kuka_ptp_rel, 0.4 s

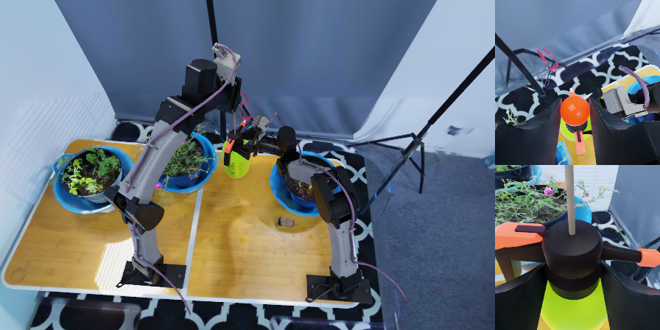R joints 27 126 81 49 -50 4, 453 68 192, 23 97 4, 97 -23 -1, 59. L joints -28 109 133 -45 0 0, 459 68 415, 82 -44 -37, -47 -88 0, 32. Camera -133 -6 993, 52 3 -85, 7 -100 1

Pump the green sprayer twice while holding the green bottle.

R: PTP_REL {A1 -0.16, A2 0.25, A3 0.45, A4 -0.21, A5 -0.08, A6 0.07}
R: GRIP(46.4)
L: PTP_REL {A1 0.00, A2 -6.99, A3 -22.07, A4 15.29, A5 0.31, A6 0.17}
L: GRIP(19.1)
